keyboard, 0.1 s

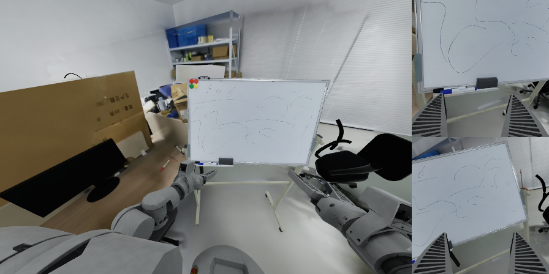R 336 396 257, 15 34 93, 92 30 -25, 119. L -46 517 428, 39 46 79, 92 -12 -38, 119. Base. Head 12 36. Camera 674, -5 58 82, 100 8 0

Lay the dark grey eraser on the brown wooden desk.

L> d3 f2 w3
